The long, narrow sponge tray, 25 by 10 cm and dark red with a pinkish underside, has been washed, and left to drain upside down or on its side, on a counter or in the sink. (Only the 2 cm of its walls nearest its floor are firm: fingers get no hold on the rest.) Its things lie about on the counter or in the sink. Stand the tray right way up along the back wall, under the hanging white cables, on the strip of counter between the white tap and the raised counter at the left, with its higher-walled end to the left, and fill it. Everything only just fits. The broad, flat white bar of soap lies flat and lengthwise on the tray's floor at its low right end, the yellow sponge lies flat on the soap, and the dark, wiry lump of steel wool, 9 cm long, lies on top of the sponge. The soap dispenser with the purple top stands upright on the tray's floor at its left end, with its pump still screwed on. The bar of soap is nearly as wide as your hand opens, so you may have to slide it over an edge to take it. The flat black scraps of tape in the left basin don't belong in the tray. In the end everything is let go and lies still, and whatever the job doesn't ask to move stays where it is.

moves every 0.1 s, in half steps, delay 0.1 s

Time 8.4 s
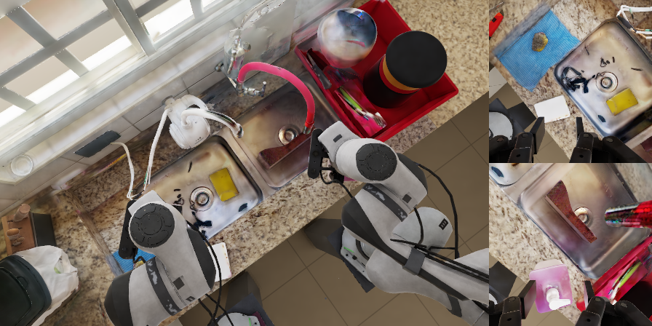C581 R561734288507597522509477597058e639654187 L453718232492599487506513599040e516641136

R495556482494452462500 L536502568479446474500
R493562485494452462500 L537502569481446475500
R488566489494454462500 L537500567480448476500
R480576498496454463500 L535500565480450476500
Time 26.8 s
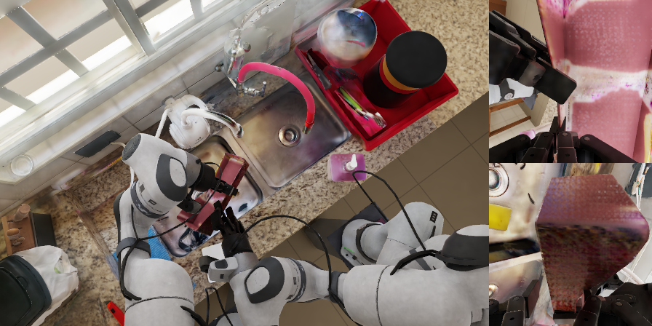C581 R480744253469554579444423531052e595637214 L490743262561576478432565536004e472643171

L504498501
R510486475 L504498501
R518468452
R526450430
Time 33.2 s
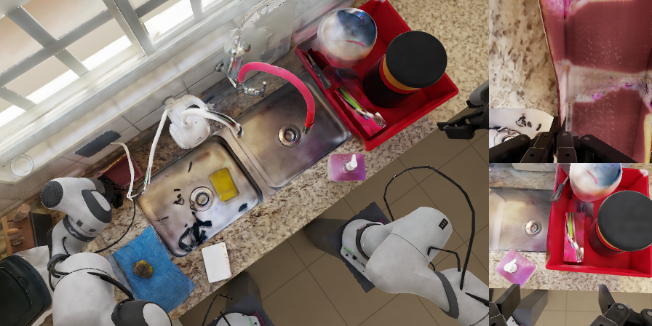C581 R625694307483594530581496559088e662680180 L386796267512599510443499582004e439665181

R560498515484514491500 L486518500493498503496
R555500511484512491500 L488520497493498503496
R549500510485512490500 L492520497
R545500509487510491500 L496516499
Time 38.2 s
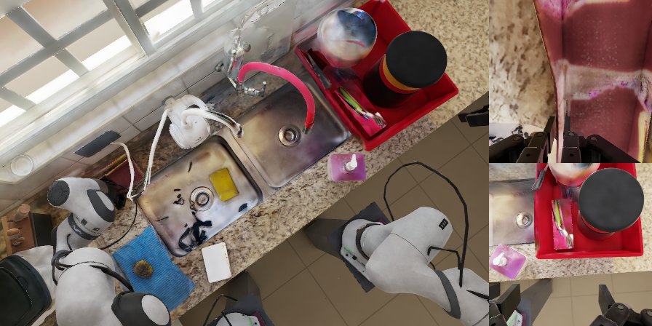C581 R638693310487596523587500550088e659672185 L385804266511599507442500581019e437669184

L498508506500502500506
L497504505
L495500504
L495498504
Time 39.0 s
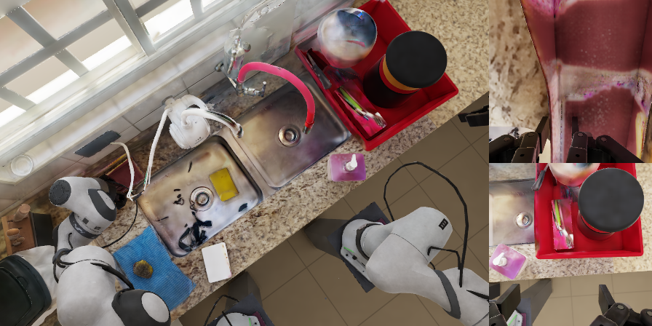C581 R638693310487596523587500550088e659672185 L384805267510599508443499582030e436671185

L502500497
L502500497
L502498497
hold
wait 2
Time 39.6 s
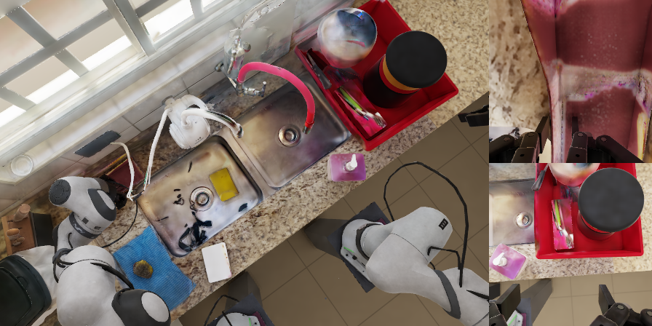C581 R638693310487597523587500550088e659672185 L384805267510599507443500582030e436671185

L488498492
L479496485
L471496482
L469496481
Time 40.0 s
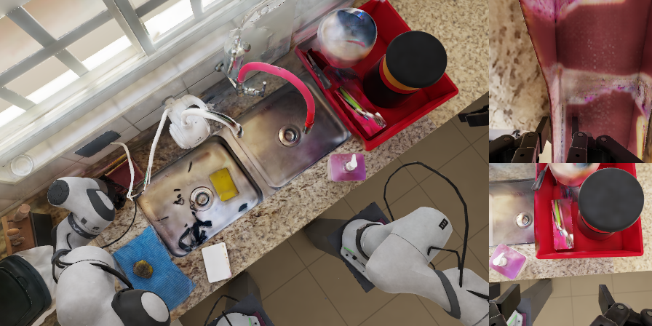C581 R638693310487596523587500550088e659672185 L383805266510599507443500582030e436671184

L474496485
L482498490
L487500501
L490502508
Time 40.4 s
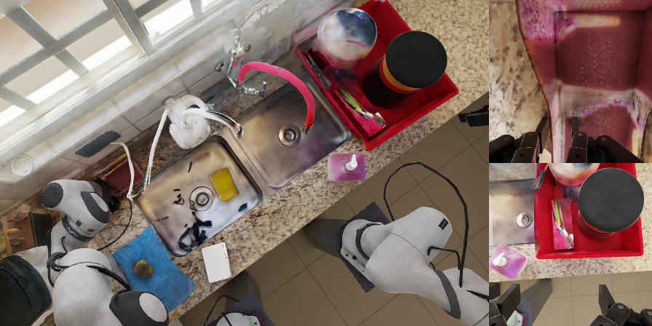C581 R638693310487596523587500550088e659672185 L379804264510599506443500582030e436671184

L488504514
L489504516
L491504513
L495504511
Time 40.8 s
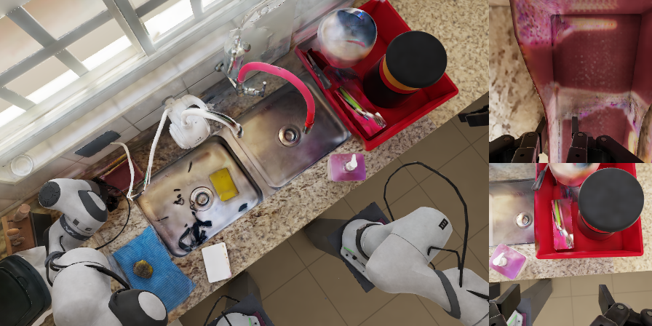C581 R638693310487596523587500550088e659672185 L378804265510599506443500582030e435672184

L499502509
L500502507
L501502506
L503500507
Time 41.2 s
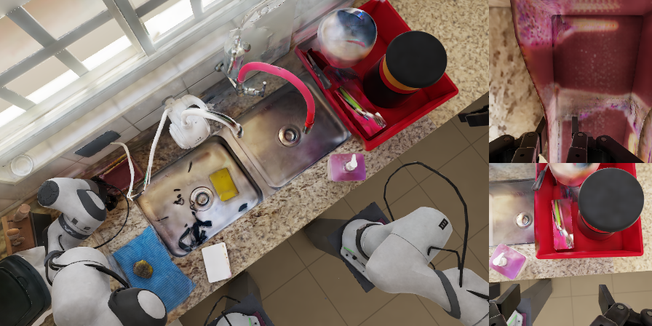C581 R638693310487596523587500550088e659672185 L377804265510599506443500582030e434673185

L504500505
L503498502
hold
hold
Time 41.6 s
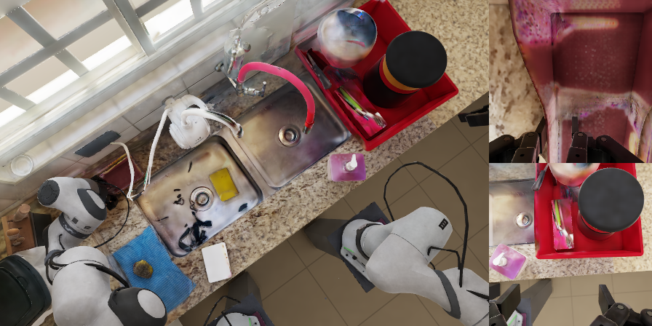C581 R638693310487596523587500550088e659672185 L377804266510599507443500582030e434673185

hold
hold
L506456487
L510412475
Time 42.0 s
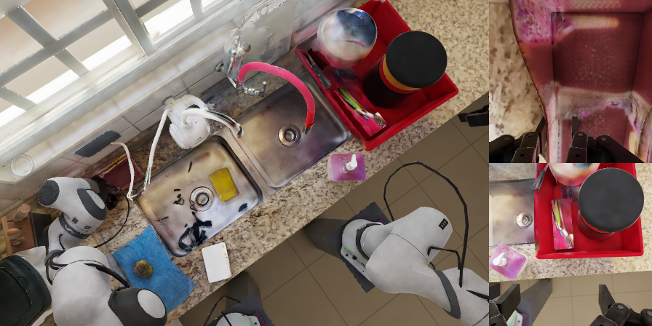C581 R638693310487596523587500550088e659672185 L377804266510599507443500582030e435673184

L526400452500506500500
L541402429500512500500
L561420408498516499500
L555450419498512499500
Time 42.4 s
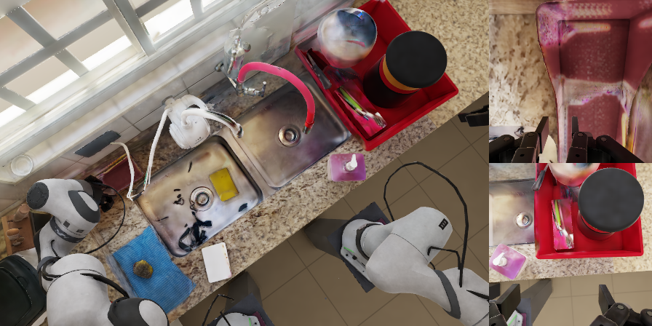C581 R638693310487596523587500550088e659672185 L378793264512599508445499584030e437666181

L563466415498520499540
L570476412499526497540
L569478414499530497540
L572480409501536496540
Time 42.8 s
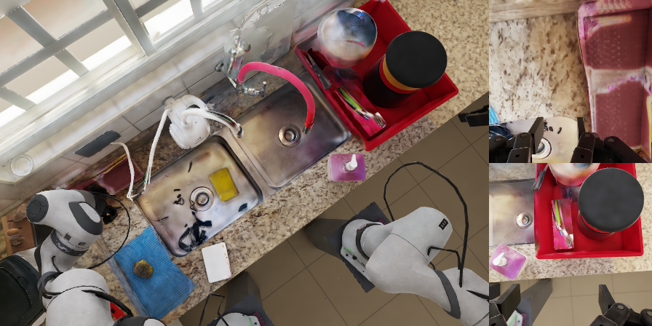C581 R638693310487596523587500550088e659672185 L385788255515599507455501589047e442658175

L575480406502542497537
L580482405501548496528
L581486403501550496518
L580486405501550496509
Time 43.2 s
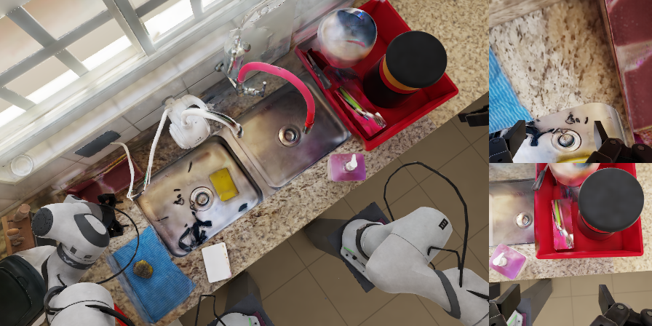C581 R638693310487596523587500550088e659672185 L394787245520598505476500597084e447653169

L579488406501550496500
L578488408501550496500
L578488408502552497500
L579488409502552497500
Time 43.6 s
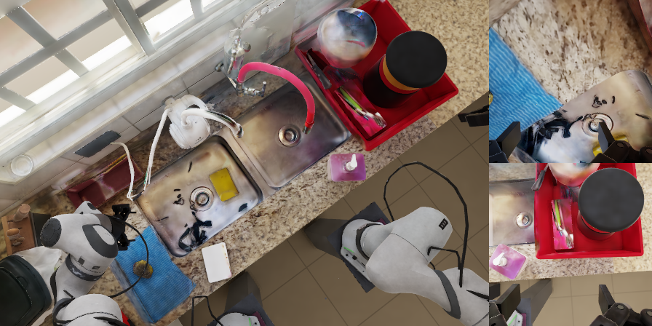C581 R638693310487596523587500550088e659672185 L404786235524597500502499600088e452648165

L579490409502552497500
L581490410501550496500
L582492413501550496500
L585494418501550496500
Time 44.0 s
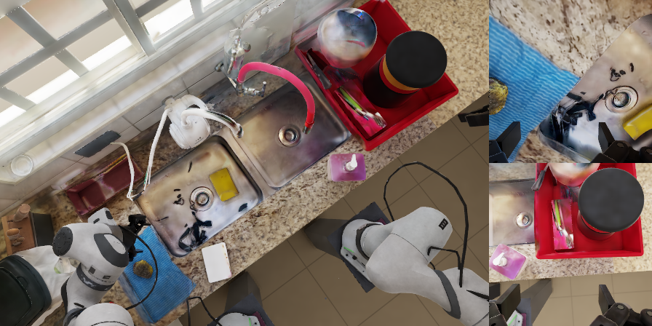C581 R638693310487596523587500550088e659672185 L414786225528596495529496596088e459644162

L586496421502552497500
L590498426502552497500
L591498427502550497500
L594500431502550497500
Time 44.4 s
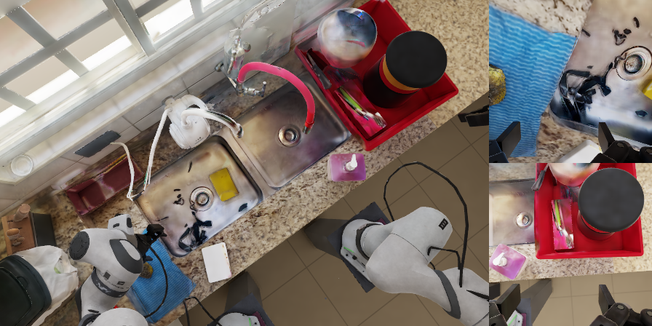C581 R638693310487596523587500550088e659672185 L426786218530595490554492584088e466641161

L597500433501550498500
L600502440501552498500
L602504444501552498500
L575502454500536500500
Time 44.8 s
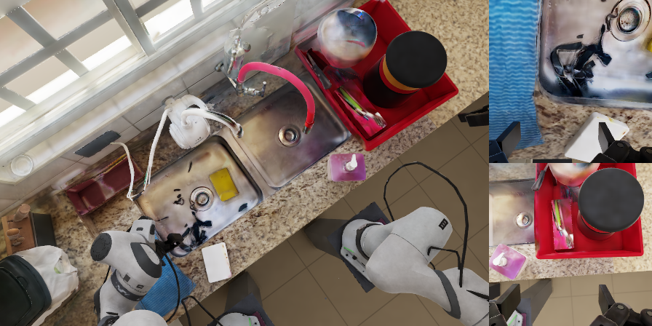C581 R638693310487596523587500550088e659672185 L440788212531594483573487567088e473639159

L572504455502536501500
L574506456502538501500
L560506461502530501500
L568508462501534503500
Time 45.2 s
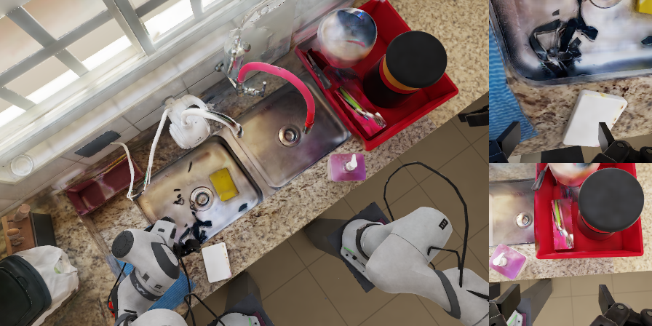C581 R638693310487596523587500550088e659672185 L451788209530593478585484551088e480638159

L568508462503536502500
L558508465503532502500
L551514465504524505500
L540518467503516507500
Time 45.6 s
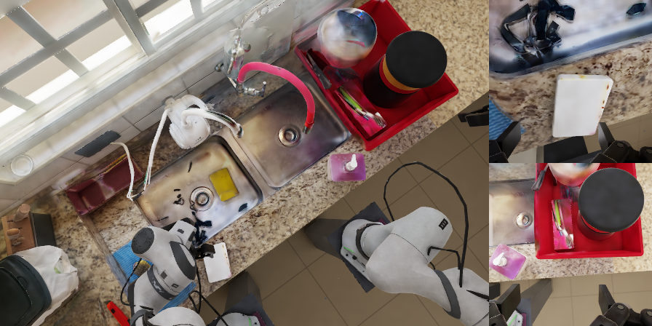C581 R638693310487596523587500550088e659672185 L461789206529592474592481535088e485637158

L533522467503512507500
L528522470503508507500
L522520471503506507500
L517518475503506507500
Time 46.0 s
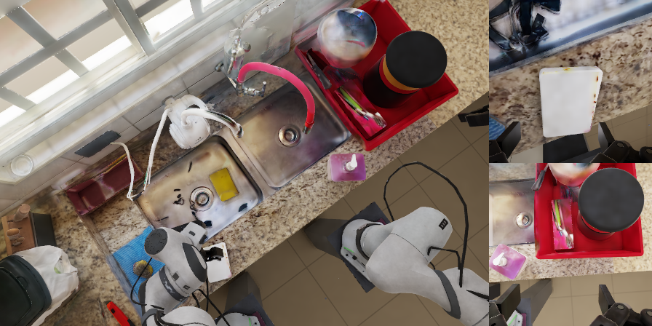C581 R638693310487596523587500550088e659672185 L467792204528592472594480529088e487637158

L516516477503504507500
L515516479503504507500
L515516479501504506500
L513514477501504506500
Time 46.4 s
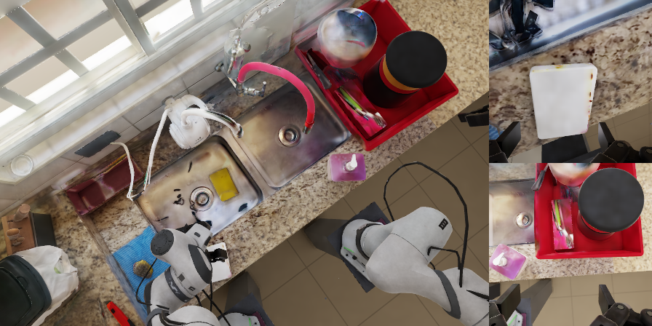C581 R638693310487596523587500550088e659672185 L470793204527592472594480527088e487637158

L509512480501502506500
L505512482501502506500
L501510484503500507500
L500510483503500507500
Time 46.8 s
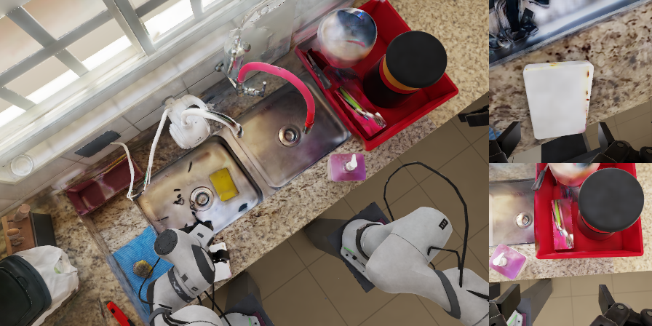C581 R638693310487596523587500550088e659672185 L471794203527592471595480525088e488637158

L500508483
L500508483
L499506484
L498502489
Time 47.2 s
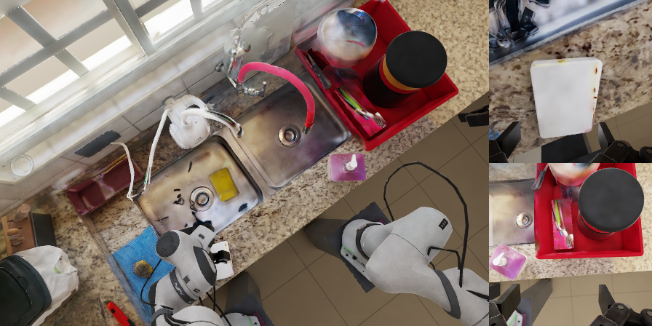C581 R638693310487596523587500550088e659672185 L471795202526593472595481525088e488637158

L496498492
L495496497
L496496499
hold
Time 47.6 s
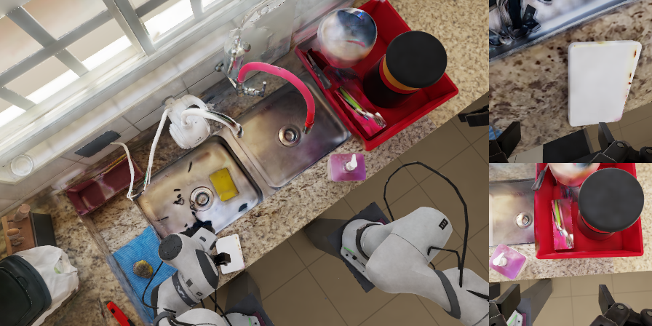C581 R638693310487596523587500550088e659672185 L471795201524593473595483525088e490637157

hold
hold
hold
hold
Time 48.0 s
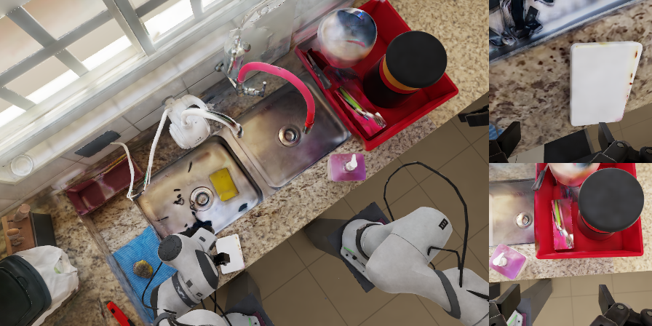C581 R638693310487596523587500550088e659672185 L471795201523593473595483525088e490637156

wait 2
L528506516
L552512533501500498500
L557514537
L564524549504500501500
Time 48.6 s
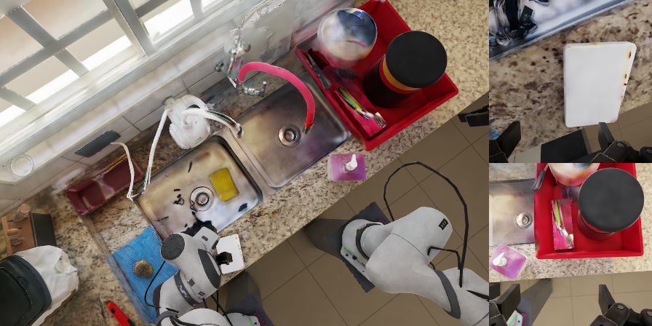C581 R638693310487596523587500550088e659672185 L474795202524593473595483525088e490637157

L563532553
L549528546
L535542534
L519548525
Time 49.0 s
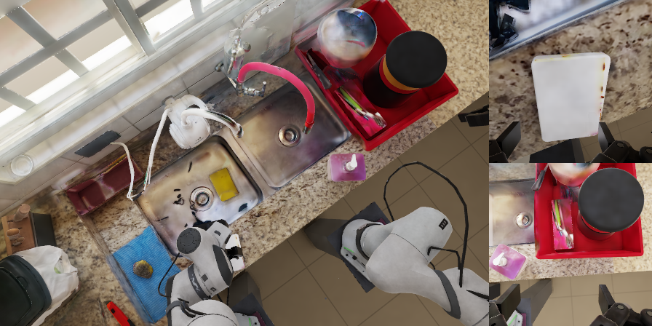C581 R638693310487596523587500550088e659672185 L481799206522594474596484523088e488638161

L511550520
L511542520
L511534520
L511522522
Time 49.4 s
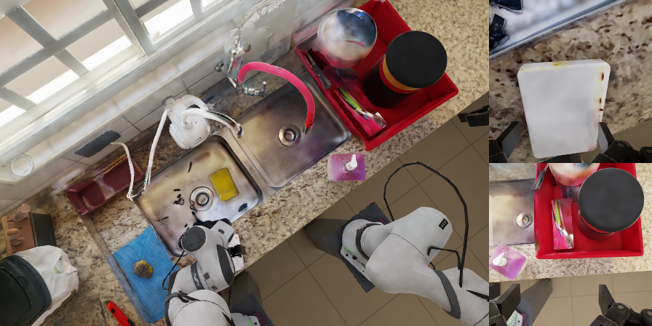C581 R638693310487596523587500550088e659672185 L484804207522594474596484524088e481640166

L511512522
L511508522501500503500
L511506522
L512506521499500512500
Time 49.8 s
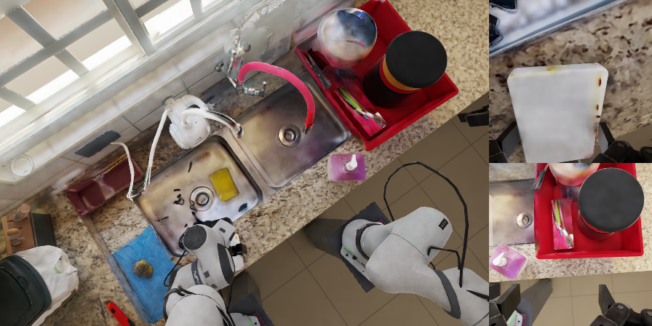C581 R638693310487597523587500550088e659672185 L485806207523594474595483524088e478641169

L511508520499500516500
L509510518498500518500
L506512516498500518500
L503512517498500518500
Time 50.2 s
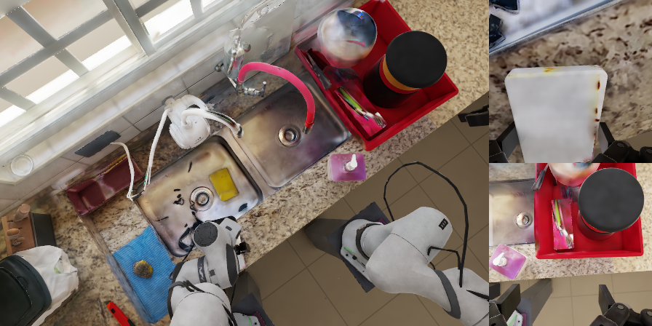C581 R638693310487597523587500550088e659672185 L486807208516595472597491524088e479641170

L502512518498500518500
L500504517498498513500
L500498517500498507500
L499496516
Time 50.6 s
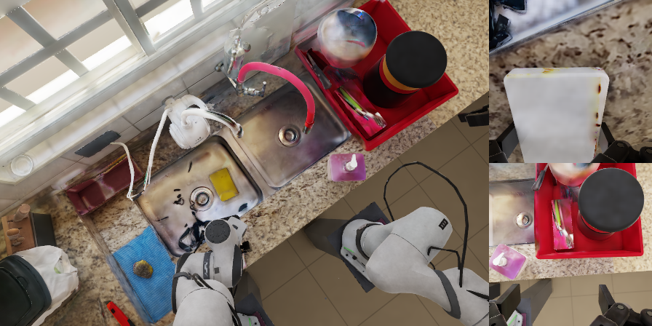C581 R638693310487597523587500550088e659672185 L487807208508595470597499524088e479642171

L497496515
L497496515
L495496514
L497498512
L498498511
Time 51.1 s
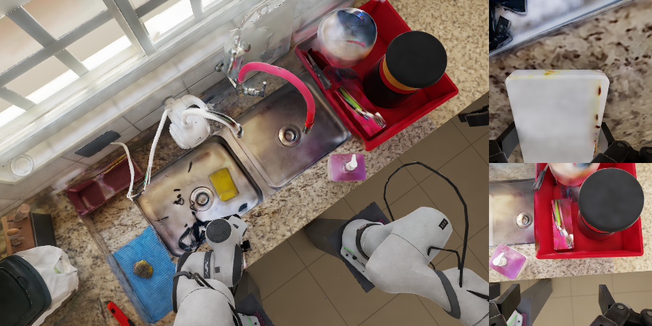C581 R638693310487597523587500550088e659672185 L487807209508595471597500525088e479642171

L498498506
hold
hold
hold
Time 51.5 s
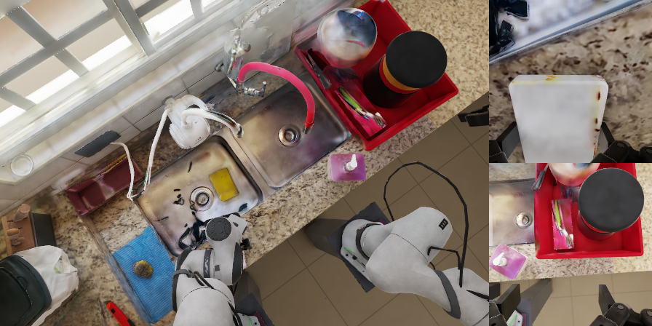C581 R638693310487597523587500550088e659672185 L486807210507595471597500525088e479642171

hold
hold
L501502498500500500482
L501502498500500500482
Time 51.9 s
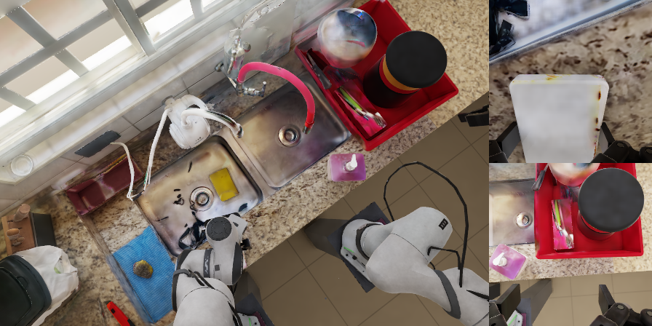C581 R638693310487597523587500550088e659672185 L486807210507595470597501525087e480642171

L503502499500500500484
L503502499500500500484
L503502499500500500484
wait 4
L503456499
L503412499
L497414501
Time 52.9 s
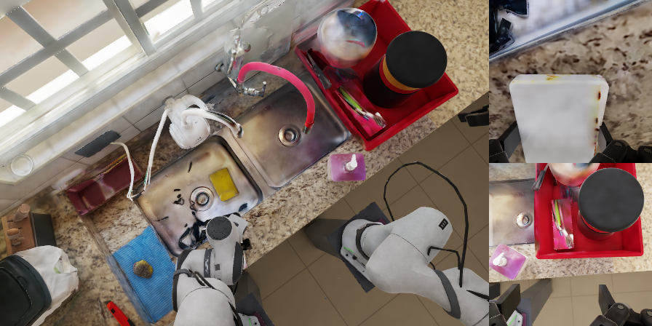C581 R638693310487597523587500550088e659672185 L487806209508595469597500526086e481641170

L483428503507504505490
L478454500507504505490
L484476491505504503490
L489488488
